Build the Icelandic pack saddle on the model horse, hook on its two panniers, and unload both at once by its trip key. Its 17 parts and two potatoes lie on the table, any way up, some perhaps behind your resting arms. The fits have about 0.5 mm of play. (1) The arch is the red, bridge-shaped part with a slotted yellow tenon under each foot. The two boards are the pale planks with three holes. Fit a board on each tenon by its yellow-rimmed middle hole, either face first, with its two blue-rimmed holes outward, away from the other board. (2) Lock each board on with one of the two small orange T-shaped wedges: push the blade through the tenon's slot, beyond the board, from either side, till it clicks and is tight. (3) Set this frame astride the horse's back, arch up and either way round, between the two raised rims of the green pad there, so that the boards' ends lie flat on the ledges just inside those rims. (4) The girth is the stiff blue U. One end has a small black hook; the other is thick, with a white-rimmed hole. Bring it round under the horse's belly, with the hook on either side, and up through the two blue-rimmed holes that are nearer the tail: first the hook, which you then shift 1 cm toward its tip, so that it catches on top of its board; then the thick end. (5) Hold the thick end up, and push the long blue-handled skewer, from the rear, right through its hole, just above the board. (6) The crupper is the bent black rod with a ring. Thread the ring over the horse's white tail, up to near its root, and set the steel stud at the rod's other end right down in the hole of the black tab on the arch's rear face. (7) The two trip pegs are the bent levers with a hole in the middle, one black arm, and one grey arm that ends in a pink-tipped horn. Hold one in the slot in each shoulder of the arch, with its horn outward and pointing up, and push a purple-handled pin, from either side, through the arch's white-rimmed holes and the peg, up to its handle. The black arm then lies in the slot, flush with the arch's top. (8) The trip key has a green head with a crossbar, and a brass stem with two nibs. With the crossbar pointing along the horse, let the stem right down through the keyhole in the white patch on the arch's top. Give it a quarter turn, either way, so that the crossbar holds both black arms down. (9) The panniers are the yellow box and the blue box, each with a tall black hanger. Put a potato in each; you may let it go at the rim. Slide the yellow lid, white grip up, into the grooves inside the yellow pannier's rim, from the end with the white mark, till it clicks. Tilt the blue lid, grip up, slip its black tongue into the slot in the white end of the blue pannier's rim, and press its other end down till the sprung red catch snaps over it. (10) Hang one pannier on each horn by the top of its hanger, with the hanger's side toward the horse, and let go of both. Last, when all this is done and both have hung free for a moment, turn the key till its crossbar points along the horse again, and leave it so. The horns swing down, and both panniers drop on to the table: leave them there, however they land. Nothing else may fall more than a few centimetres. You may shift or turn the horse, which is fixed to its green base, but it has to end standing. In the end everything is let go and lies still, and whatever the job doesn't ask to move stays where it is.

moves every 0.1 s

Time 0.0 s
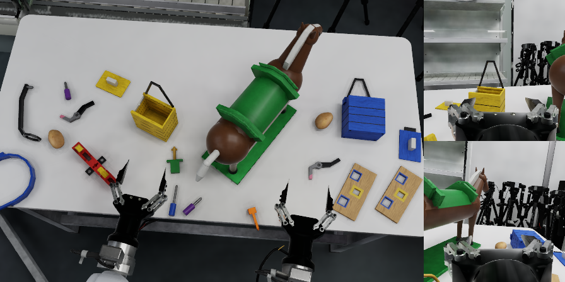C569 R553734314521510597597487480088e548742153 L461738325522507597598500478088e407747172

R504487505500500500460 L490494510501504502500
R507475510500500500460 L481489519502508505500
R509464513502500500465e527512527 L471485525504508507500
R509466512501500500484e535511530 L471486525502508504500
R508466512501500499494 L471486526500507501500
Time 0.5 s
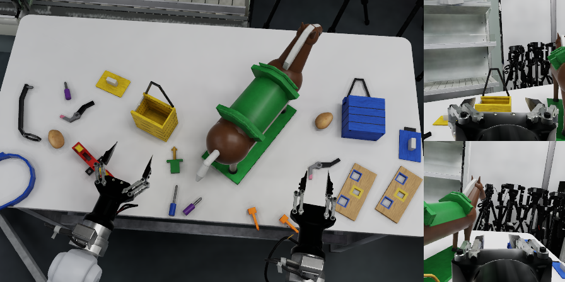C569 R557722318521512597597487480043e556746162 L453733335536507593593505464088e395745181

R508466512 L472485525500506500500
R507473510e522506527 L472485525500507497500
R506478507e527501522 L471486526499508494500
R504484505 L473489523499506495500
R503486504 L474489522500507493500
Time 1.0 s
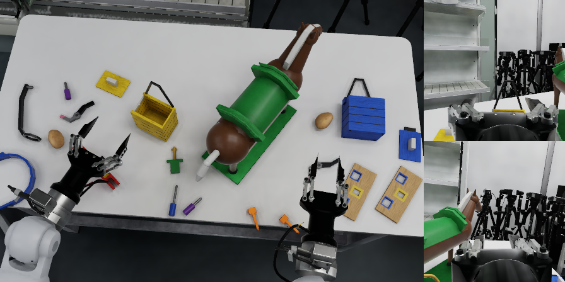C569 R560712322521511597597487480042e564749174 L442725346550504586586497450088e387743194

R503488504e516499513 L475488523500509488500
R502492503e521496509 L477492519500505492500
R502491503 L487498509
R502490504 L497500502
R503486505
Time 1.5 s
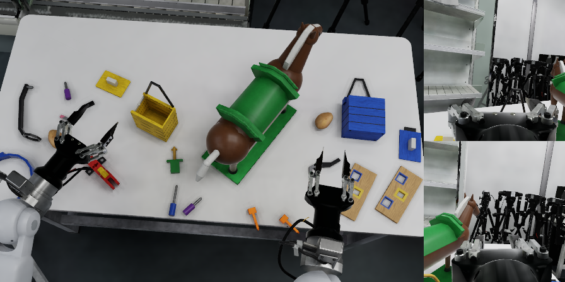C569 R562707324522511597597488480042e577746181 L436723351556499583582489444088e384742200

R502486505e540482519
R503481506e544478525
R505477508
R506474509
R507474509e535473528
